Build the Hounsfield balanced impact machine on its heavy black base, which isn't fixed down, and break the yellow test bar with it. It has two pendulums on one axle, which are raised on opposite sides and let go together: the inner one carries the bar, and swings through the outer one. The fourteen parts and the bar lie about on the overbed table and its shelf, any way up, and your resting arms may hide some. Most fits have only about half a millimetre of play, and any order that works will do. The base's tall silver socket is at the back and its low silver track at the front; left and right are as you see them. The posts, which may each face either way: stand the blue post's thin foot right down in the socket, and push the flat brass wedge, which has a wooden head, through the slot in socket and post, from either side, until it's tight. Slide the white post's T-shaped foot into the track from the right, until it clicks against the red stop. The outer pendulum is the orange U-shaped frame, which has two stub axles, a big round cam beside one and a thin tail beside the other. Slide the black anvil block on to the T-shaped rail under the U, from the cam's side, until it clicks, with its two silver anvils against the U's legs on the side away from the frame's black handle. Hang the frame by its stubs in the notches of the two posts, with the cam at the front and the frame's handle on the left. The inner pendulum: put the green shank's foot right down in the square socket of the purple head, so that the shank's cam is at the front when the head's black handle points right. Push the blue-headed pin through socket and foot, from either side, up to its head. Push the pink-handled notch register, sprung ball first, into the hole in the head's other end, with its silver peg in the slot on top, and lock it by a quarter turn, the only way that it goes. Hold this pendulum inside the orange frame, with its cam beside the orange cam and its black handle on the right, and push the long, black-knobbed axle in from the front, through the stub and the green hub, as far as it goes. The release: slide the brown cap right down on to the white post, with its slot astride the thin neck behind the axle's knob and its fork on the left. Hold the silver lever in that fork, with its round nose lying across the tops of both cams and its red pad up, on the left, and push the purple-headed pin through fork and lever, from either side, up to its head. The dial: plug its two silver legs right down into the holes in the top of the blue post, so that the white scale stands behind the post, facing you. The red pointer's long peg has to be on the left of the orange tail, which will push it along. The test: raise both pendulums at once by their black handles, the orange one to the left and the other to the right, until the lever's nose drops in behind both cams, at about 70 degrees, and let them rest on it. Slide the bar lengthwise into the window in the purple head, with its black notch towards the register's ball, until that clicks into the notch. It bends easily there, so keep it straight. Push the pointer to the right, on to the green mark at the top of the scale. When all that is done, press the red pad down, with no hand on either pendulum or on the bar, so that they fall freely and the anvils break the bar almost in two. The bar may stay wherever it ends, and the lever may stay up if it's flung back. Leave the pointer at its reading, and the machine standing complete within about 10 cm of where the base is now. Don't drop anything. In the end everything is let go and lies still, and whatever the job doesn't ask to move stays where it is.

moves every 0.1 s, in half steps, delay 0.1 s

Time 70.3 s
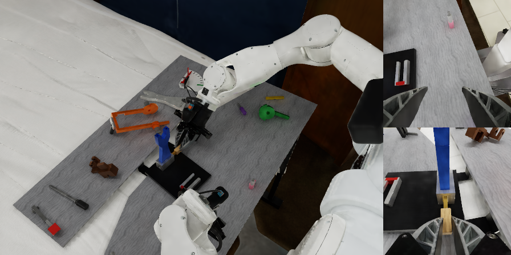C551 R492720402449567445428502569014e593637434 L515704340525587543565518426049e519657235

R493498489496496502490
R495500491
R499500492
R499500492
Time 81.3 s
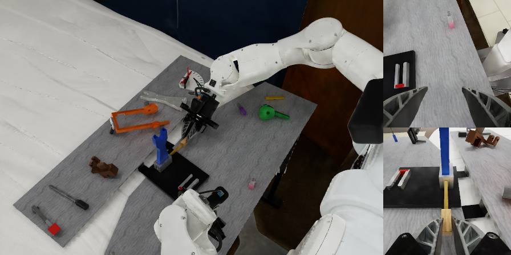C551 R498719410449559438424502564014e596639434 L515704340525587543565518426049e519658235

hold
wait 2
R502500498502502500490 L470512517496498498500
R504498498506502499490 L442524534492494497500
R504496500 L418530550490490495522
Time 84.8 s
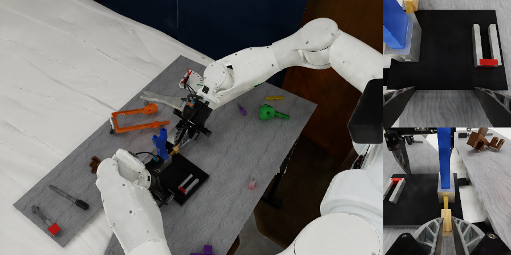C551 R492719402448561440425501566014e592639433 L479724367528591531576499434080e497659276

R493500489
R497500494
R498500496
hold
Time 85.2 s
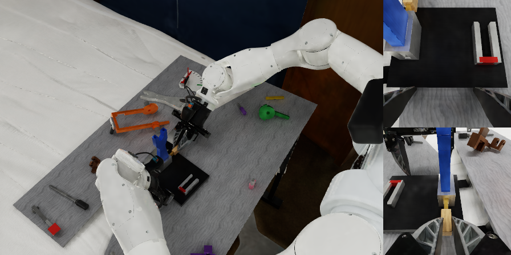C551 R491719401448561440425501566014e591639433 L479724367528591531576499435080e497658275

hold
hold
hold
hold
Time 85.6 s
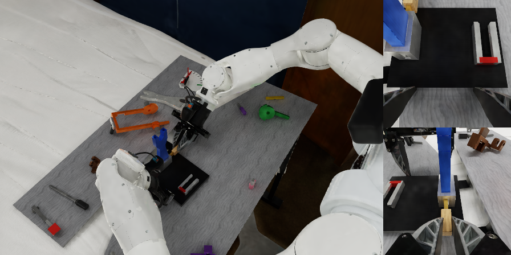C551 R490719401448561440425501566014e591639433 L479724367528591531576499434080e497658275

hold
R498500498 L502500502
R495500493
R493500491 L504500504
R493500491 L504500504
R493502493 L505500507
R493502493 L505500507
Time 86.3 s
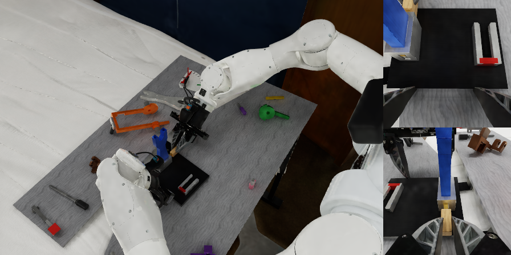C551 R489719399448561440425501566014e590639432 L479724367528591531576499435080e497658276

R495502491 L505500507e494488501
R493502491 L505500507e494486501
R495502491 L506498505
R495502493 L506498505
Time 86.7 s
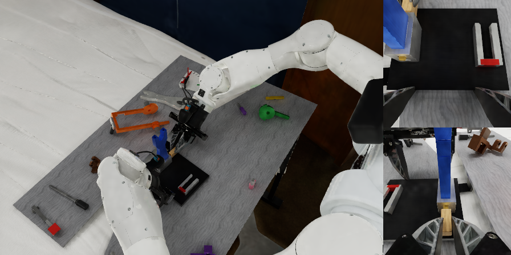C551 R488719399448561440425501566014e589640432 L479725368528591531576499435080e496656276

R497502494 L506498505
R497502494 L506498505
R497502494 L506498505
R497502494 L506498505
R497502494 L506498505
R497502494 L506498505
R497502494 L506498505
R497502494 L506498505
R497502494 L506498505
R499502494 L506498505
R499502494 L506498505
R495502491 L507498507
R493502489 L509498509
R493502489 L509498509
R495502489 L509498509
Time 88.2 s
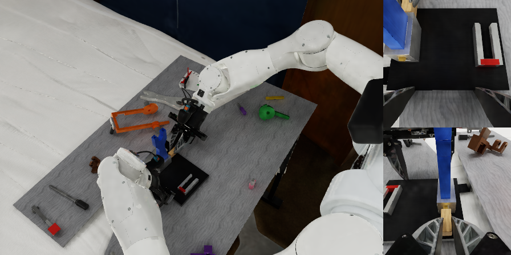C551 R488719399448561440425501566014e589640432 L479725367527591531576499435080e496656276

R495502489 L509498509
R495502489 L509498509
R497502490 L509498509
R497502490 L509498509
R497502490 L509498509
R497502490 L509498509
R497502490 L509498509
R497502490 L509498509
R497502490 L509498509
R497502490 L509498509
R497502490 L509498509
R499502492 L508498505
R501502494 L504498500
R501502494
R501502494500500500514 L504498502
R501502494500500500511 L504498502
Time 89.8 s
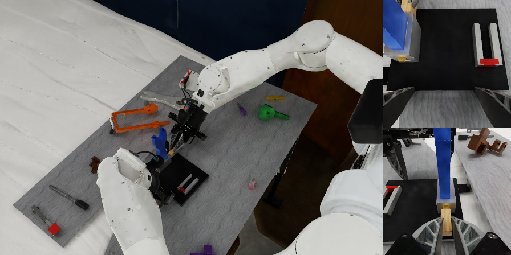C551 R488719398448561440425501566015e589640432 L479724367528591531576499435080e496656276

R501502494500498500508 L504498502
L504500502
L504500502
hold
